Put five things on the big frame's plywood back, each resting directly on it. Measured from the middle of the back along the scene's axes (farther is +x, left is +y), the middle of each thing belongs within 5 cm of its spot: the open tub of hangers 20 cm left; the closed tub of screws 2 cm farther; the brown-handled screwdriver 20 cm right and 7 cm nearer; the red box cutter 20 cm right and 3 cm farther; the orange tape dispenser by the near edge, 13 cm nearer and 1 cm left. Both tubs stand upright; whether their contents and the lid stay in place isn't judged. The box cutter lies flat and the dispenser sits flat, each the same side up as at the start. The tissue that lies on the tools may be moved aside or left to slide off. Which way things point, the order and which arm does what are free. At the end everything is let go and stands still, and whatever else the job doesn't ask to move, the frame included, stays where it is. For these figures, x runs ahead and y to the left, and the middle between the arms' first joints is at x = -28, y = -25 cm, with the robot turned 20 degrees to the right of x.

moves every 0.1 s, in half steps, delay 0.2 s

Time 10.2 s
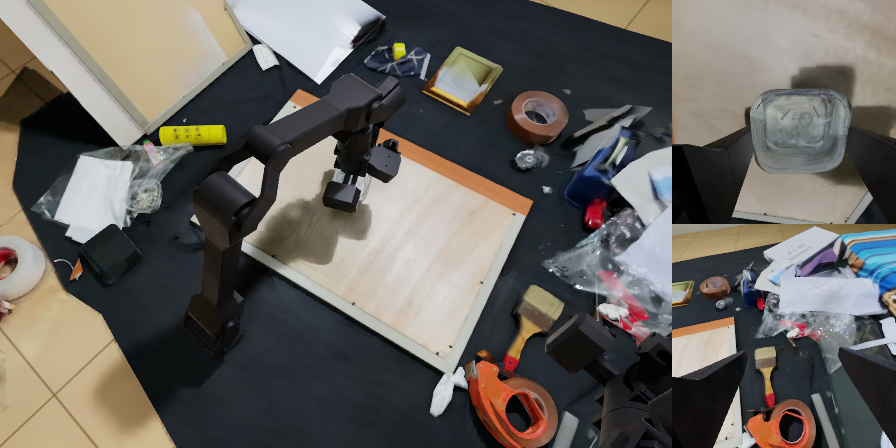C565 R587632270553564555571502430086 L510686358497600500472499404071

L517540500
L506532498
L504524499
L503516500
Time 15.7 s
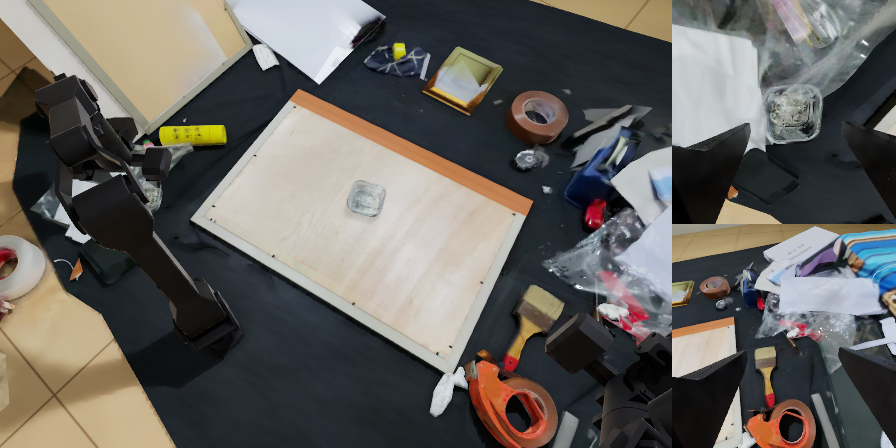C565 R587632270553564555571502430086 L398688361500600497600500499086

L500544500
L500536500
L500528500
L500518500
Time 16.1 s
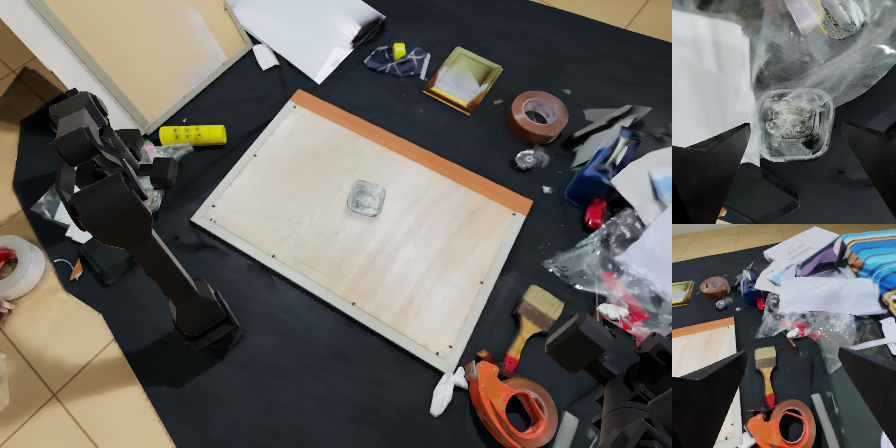C565 R587632270553564555571502430086 L399697361500600497600500501086

L499514498
L502508499
hold
hold
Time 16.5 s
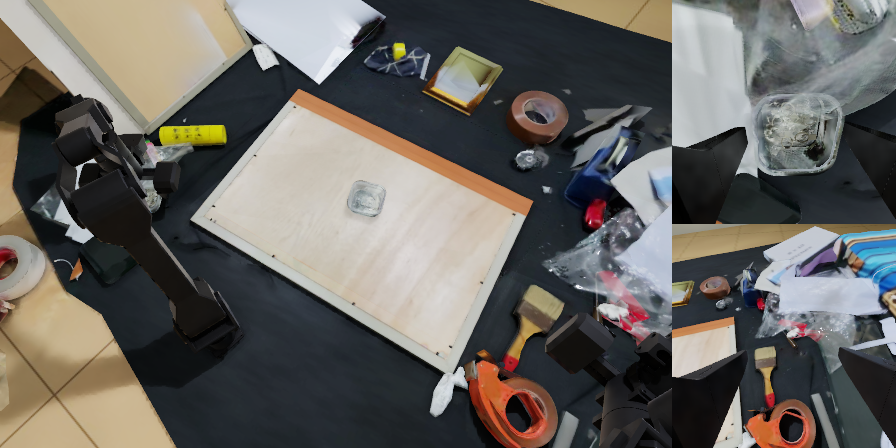C565 R587632270553564555571502430086 L398699361500600497600500501086

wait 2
L500500500500500500495
L500502500499500498495
L500500500500500500494
L500500500500500500494
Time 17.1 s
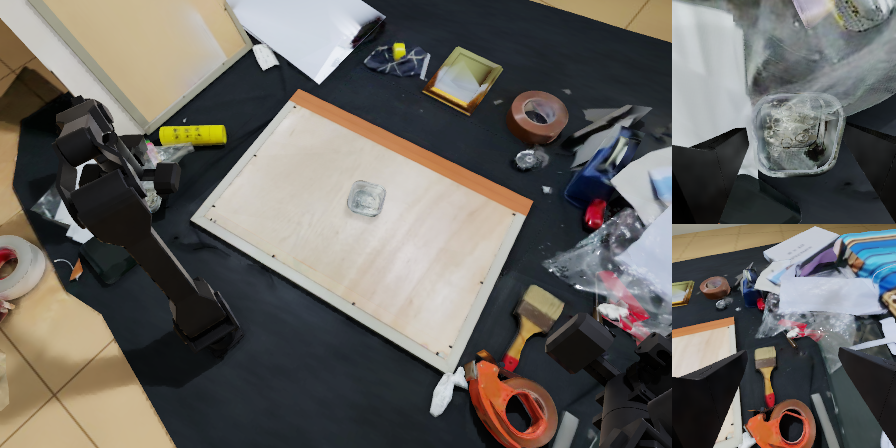C565 R587632270553564555571502430086 L398699361500600497600500501078

L500502500500500500494
L500500500500500500494
L500500500500500500494
L500498500500500500494
